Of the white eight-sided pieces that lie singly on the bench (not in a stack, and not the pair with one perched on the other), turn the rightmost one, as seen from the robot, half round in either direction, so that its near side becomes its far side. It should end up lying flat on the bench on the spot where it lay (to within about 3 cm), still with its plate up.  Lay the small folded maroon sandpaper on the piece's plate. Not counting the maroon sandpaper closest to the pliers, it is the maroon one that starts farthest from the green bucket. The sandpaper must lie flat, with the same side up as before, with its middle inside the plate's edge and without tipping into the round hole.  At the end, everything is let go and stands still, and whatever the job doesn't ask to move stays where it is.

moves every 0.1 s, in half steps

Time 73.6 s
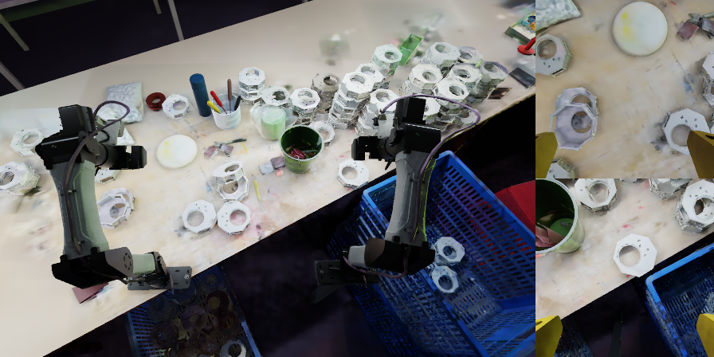C560 R580667371502588547600498501094 L400669366493587549600504506094

R502524514495486495465
R504546531489470492465
R506568543485458490480
R505578551483450490500
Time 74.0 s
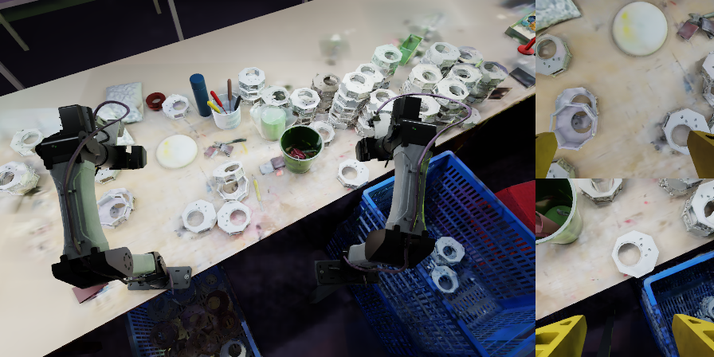C560 R581674375499591541599495513060 L400669366493587549600504506094

R503574551485446488500
R501568551487444488500
R501570551487444488500
R502572549487444490500
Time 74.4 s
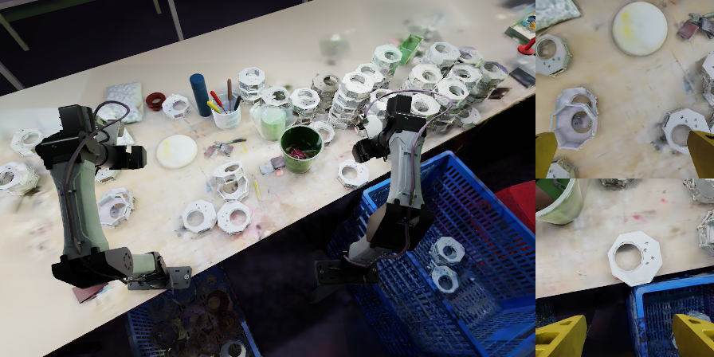C560 R583684382496594534593491535060 L400669366493587549600504506094

R500576546485442490500
R500576544485442490500
R500574542485442490500
R502570543485444490500
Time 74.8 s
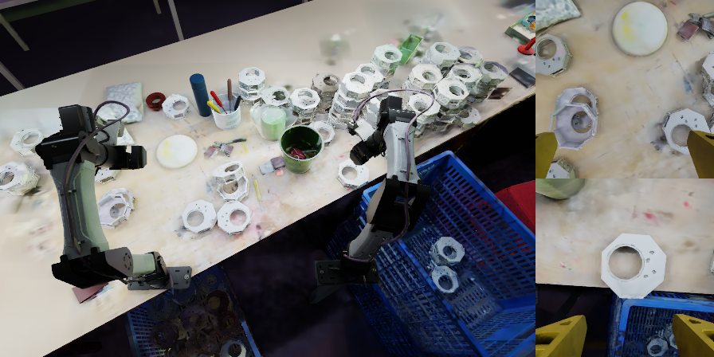C560 R584698390494597522579492561060 L400669366493587549600504506094

R500566544485444488500
R502562547487442488500
R502564545486442486500
R505566541486444486500
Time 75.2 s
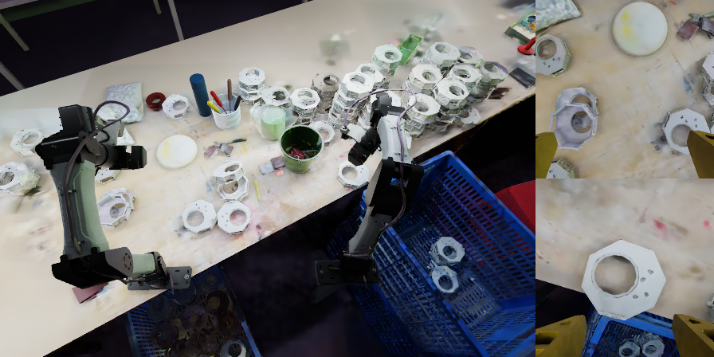C560 R585710398494599513560493580060 L400669366493587549600504506094

R503546525489458490500
R502542518489462490500
R502536516489464492500
R501538520487464492500
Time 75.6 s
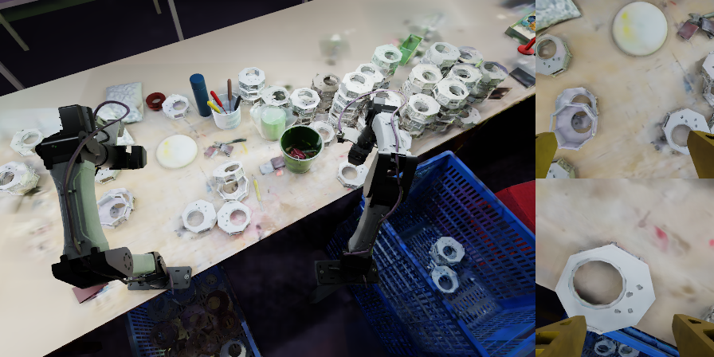C560 R586717404497600509544493589060 L400669366493587549600504506094

R501534510487474494500
R500530502487476494500
R498524498489480494500
R498522500491480495500
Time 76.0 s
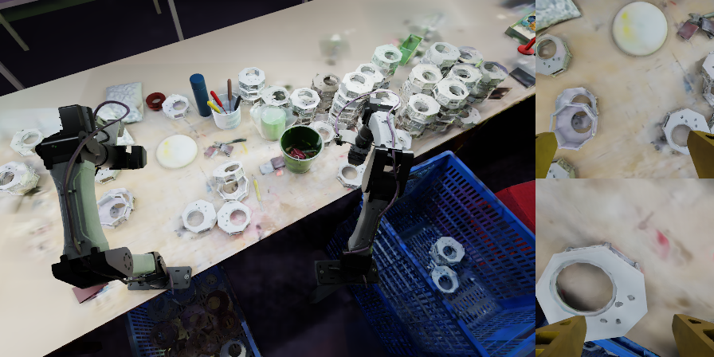C560 R587721406499600506534495594060 L400669366493587549600504506094

R496524497488482496500
R496524497488484496500
R498522498488484496500
R496522497490484497500
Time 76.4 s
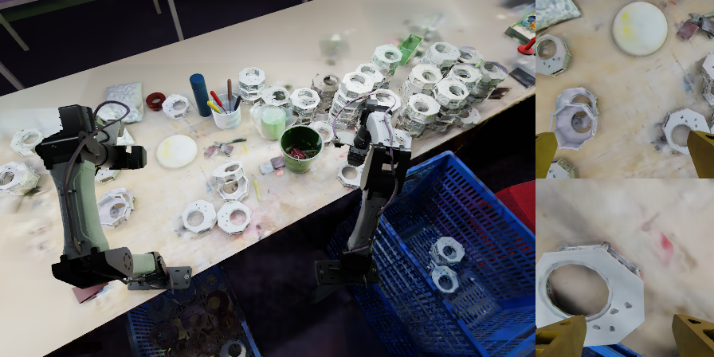C560 R587724407501600503529496596060 L400669366493587549600504506094

R496520497490486499500
R497514496490490499500
R495510493492492499500
R495506491492494499500
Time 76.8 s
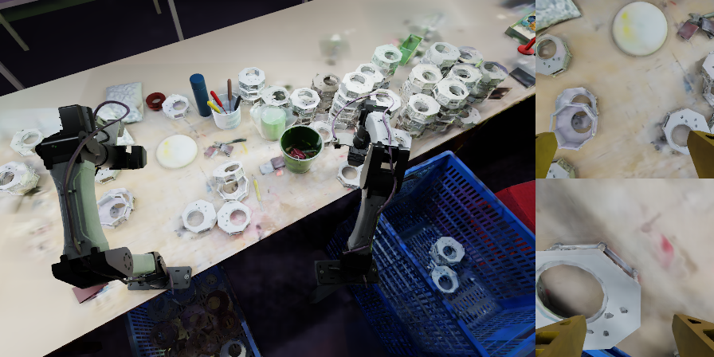C560 R587726408502600503525497597060 L400669366493587549600504506094

R493506489492496501500
R493506489492496501500
R495506489492496501500
R495504489492496501500
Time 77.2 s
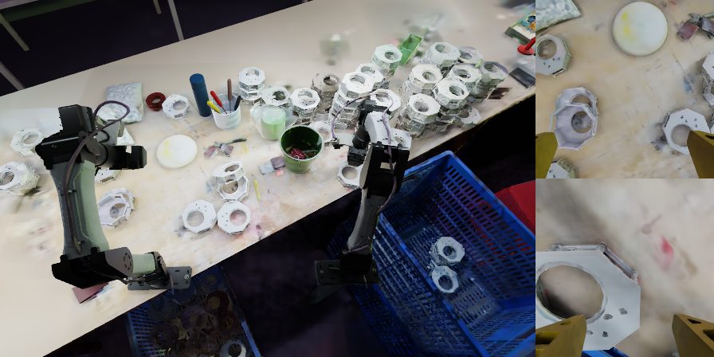C560 R587726408502600502523497597060 L400669366493587549600504506094

R495504489492498501500
R497502490494500501500
R499500492
R499500494
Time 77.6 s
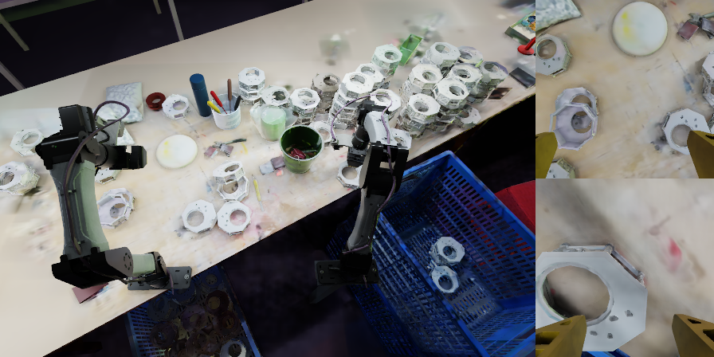C560 R586727407501600499522500597060 L400669366493587549600504506094

hold
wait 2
R502524500
R504544501500504500500
R506558499
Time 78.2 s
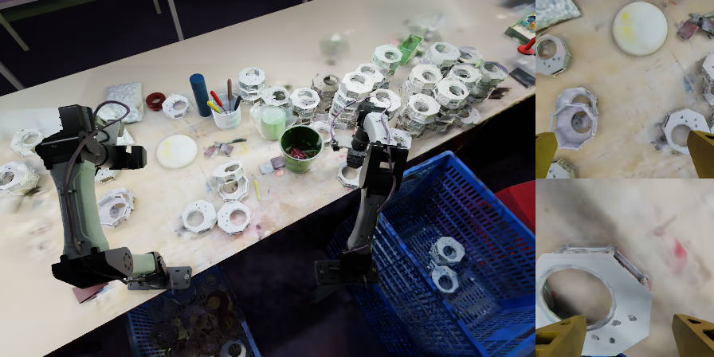C560 R586729406501600498522501597060 L400669366493587549600504506094

R506550503
R507546507504506499500
R507538511506504499500
R507538507504504499500
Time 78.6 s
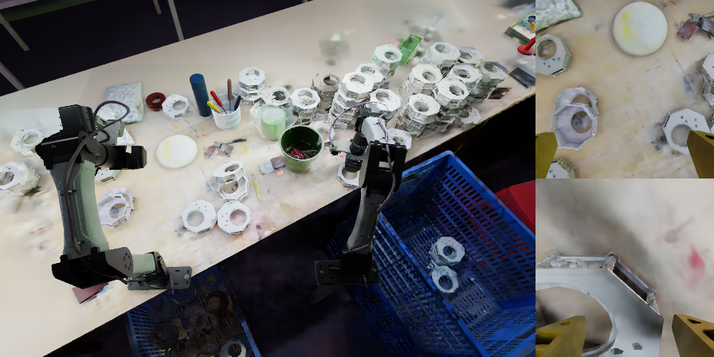C560 R586735406501600498523502597060 L400669366493587549600504506094

R507534507
R507528505
R506520503502504500495
R506514503502504500495
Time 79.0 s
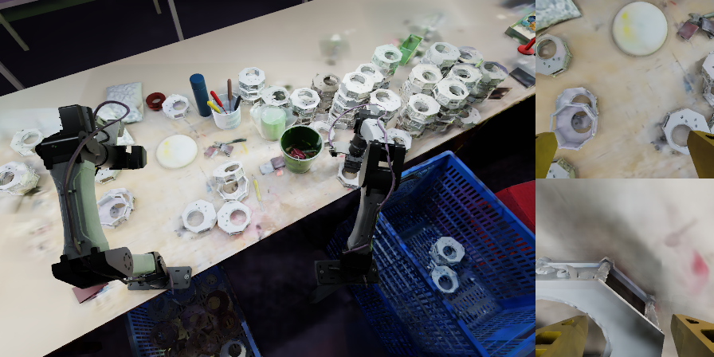C560 R586738406501600499523501597057 L400669366493587549600504506094

R506512503502504500492
R506512501502504500492
R506512501500504500492
R502510500500504500492
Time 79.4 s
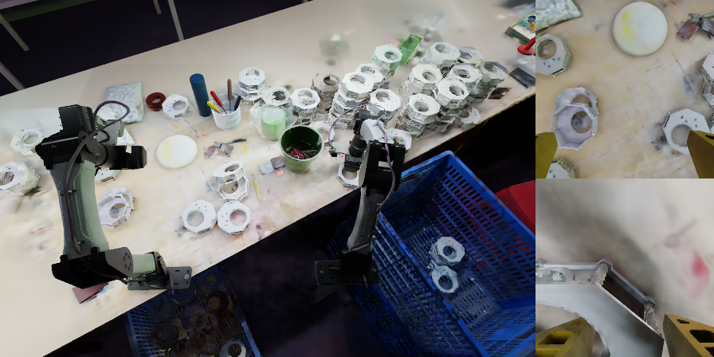C560 R586738407501600499523501597047 L400669366493587549600504506094

R502506500500504500492
R502502500500502500492
R502500500502502500492
R502500500502500500492
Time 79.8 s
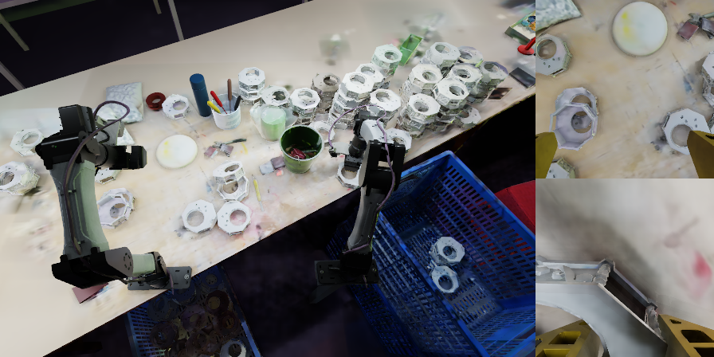C560 R586739407501600499524501597039 L400669366493587549600504506094

R500500500500500500492
R500500500500500500495
R500500500500500500495
R500488500500500500506
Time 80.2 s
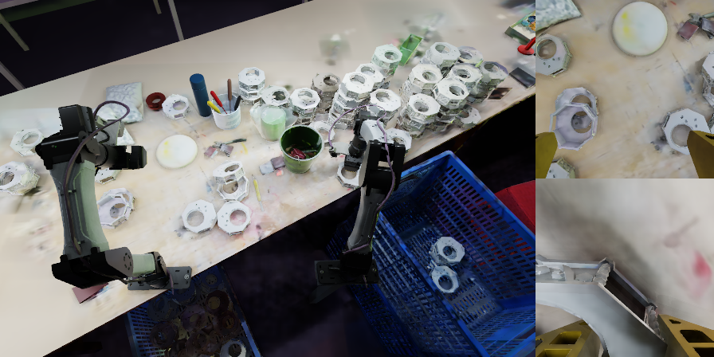C560 R586739407501600499524501597038 L400669366493587549600504506094

R500476500
R500476500
R500478500
R500476500
R500478500
R500478500
R500478500
R500478500
R500482502
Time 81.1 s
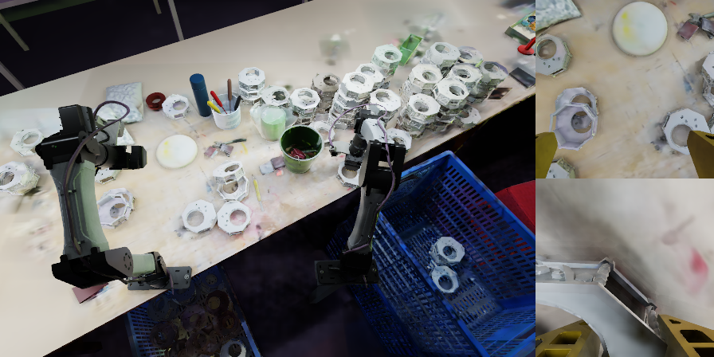C560 R587738407501600498524501597038 L400669366493587549600504506094

R500488500
R500490500
R500492502
R499492504
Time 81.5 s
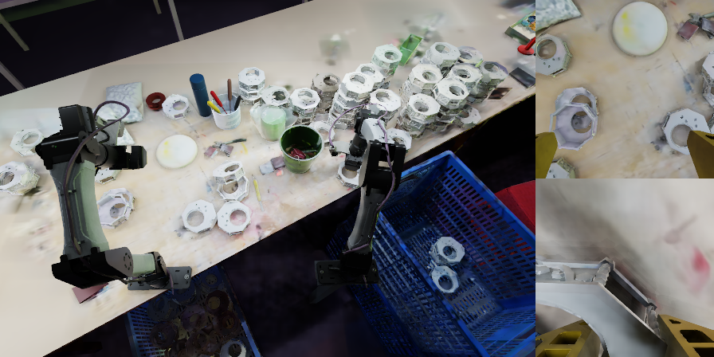C560 R586737406501600497524502597038 L400669366493587549600504506094

R499492504
R499492504
R499492504
R499494504
R500496502
hold
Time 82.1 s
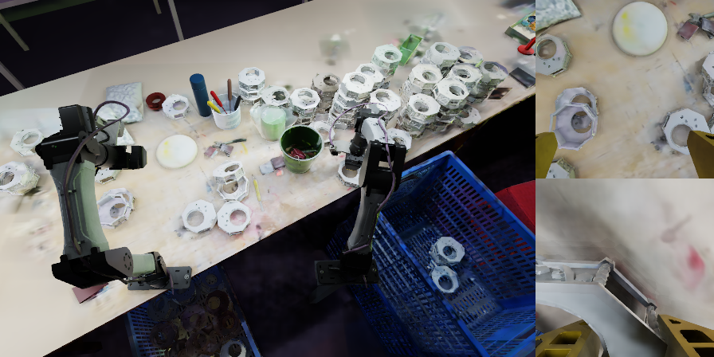C560 R587736406501600498524501597038 L400669366493587549600504506094

hold
hold
hold
R504502501500510500500
R508502501500520500500
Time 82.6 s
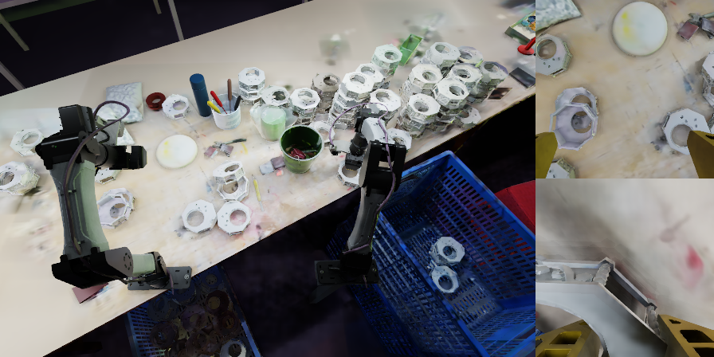C560 R587736406501600499526501597038 L400669366493587549600504506094

R514502500500536500500
R520502501500548500500
R522502499500556500500
R522502499500560500500
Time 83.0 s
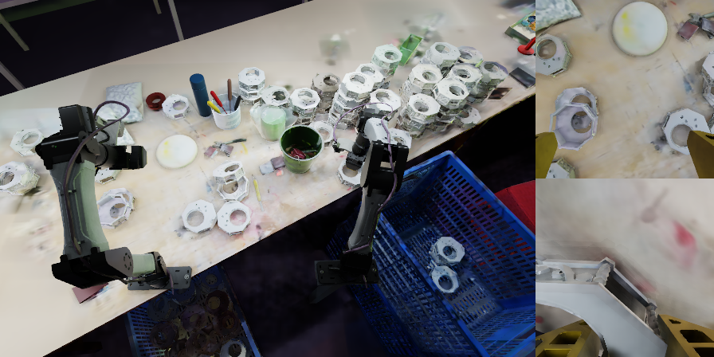C560 R589736406501600499545501589038 L400669366493587549600504506094

R519504496500560500500
R519504496500562500500
R517504494500562500500
R517504492500562500500
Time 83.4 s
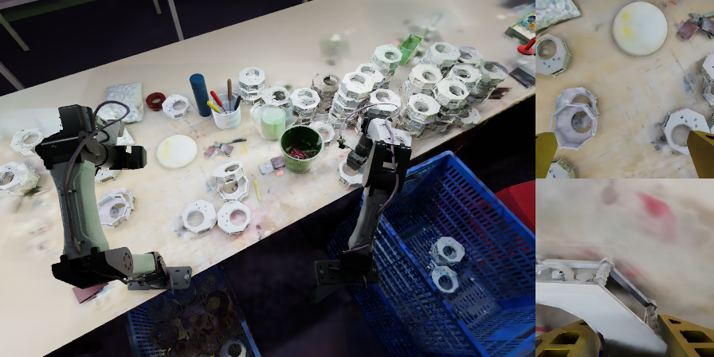C560 R592736405501600498569501573038 L400669366493587549600504506094

R518504488500562500500
R518504486500564500500
R516506484500564500500
R514508484500564500500
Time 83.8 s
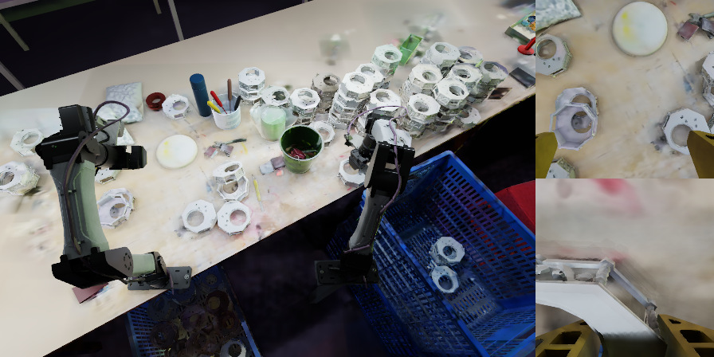C560 R595735403501600498585500552038 L400669366493587549600504506094

R512508483500562500500
R510508483500562500500
R510508483500562500500
R510508483500562500500
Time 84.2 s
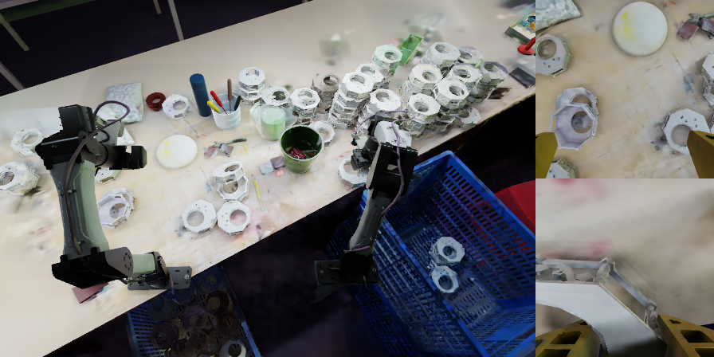C560 R596735400500600497597500522038 L400669366493587549600504506094

R510508483500564500500
R508508483502564500500
R507508481502564498500
R505508480502562498500
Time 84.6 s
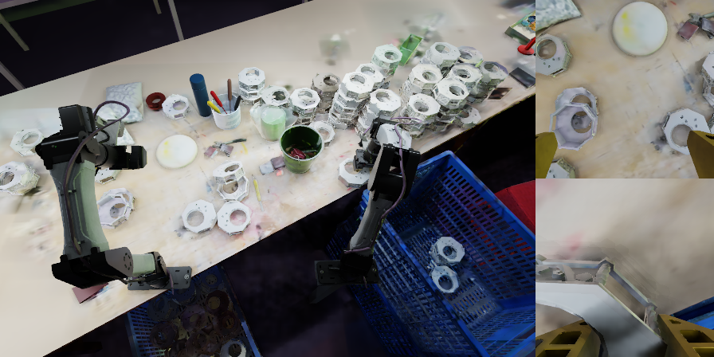C560 R597735397500600496600500493038 L400669366493587549600504506094

R504508484502562498500
R504510484502564498500
R504510484502564498500
R502510482502564500500
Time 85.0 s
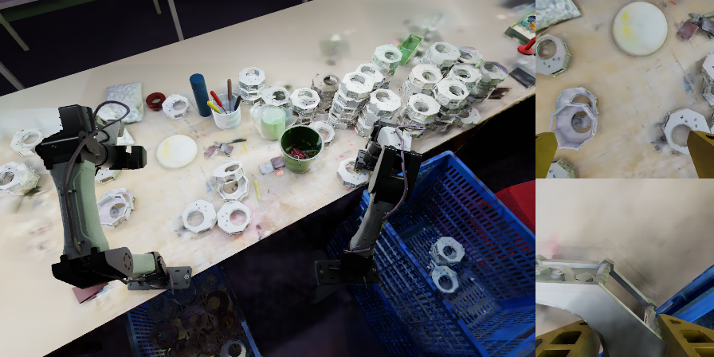C560 R597735394499600496595499468038 L400669366493587549600504506094

R502508484502564498500
R500508484502564498500
R496508485502564498500
R496510485502564498500
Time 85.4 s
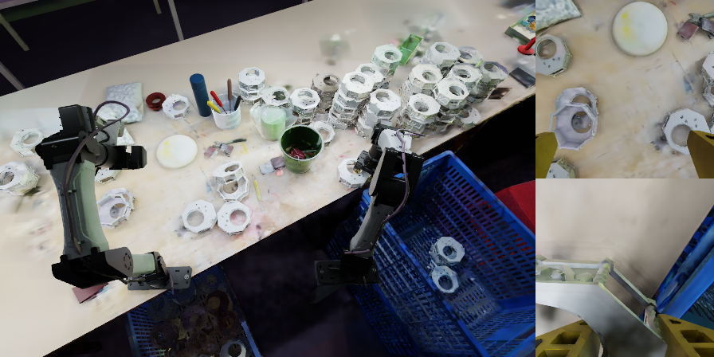C560 R596735390499600496579499439038 L400669366493587549600504506094

R494510487502564498500
R494510487502564500500
R492510487502564500500
R489510489502564500500
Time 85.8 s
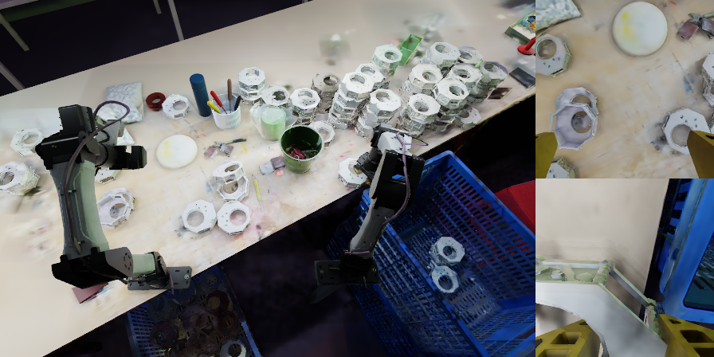C560 R595735388498600497560498420038 L400669366493587549600504506094

R487510488502564498500
R485510490502564498500
R481510491502562498500
R478510495502562500500
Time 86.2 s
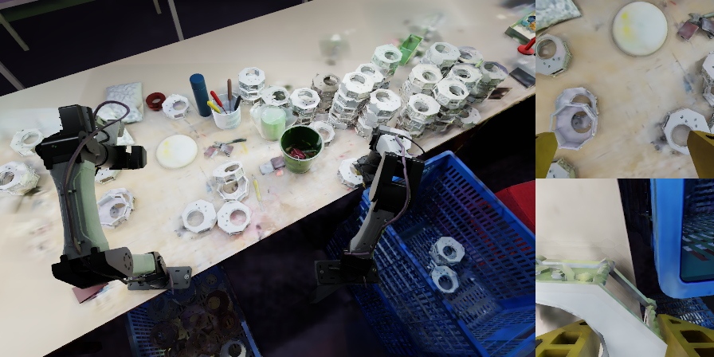C560 R593735386498600497531498405038 L400669366493587549600504506094

R478510495502562500500
R480510495502562500500
R480512495500560500500
R480512497500558500500
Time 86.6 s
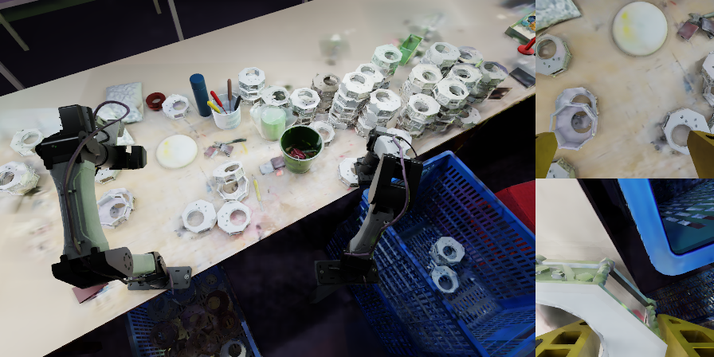C560 R590734385497600498502498400038 L400669366493587549600504506094

R482512500500548500500
R484512498500540498500
R490516499500526498500
R494522499500516498500
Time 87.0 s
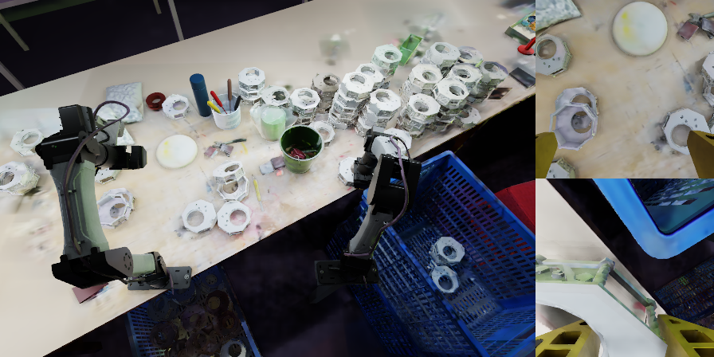C560 R588735385497600499485498401038 L400669366493587549600504506094

R498528500500508498500
R498532500
R498528500
R498524500
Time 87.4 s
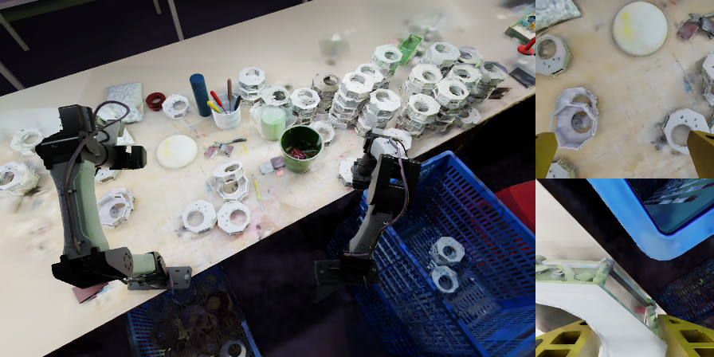C560 R588736385497600500482499402038 L400669366493587549600504506094

R498522500
R498522498
R496522497
R497522496
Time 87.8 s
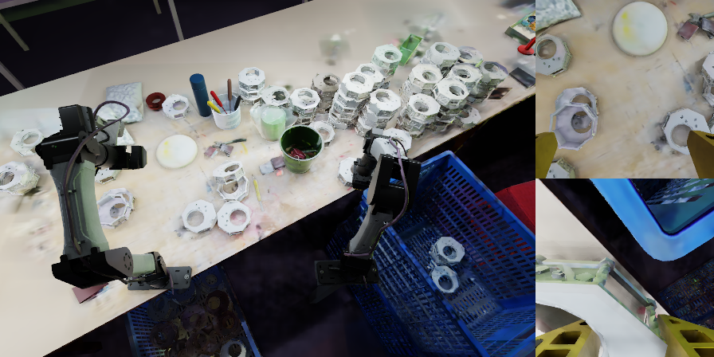C560 R588737385497600500482500402038 L400669366493587549600504506094

R497520496
R498516498
R502512498
R502510498
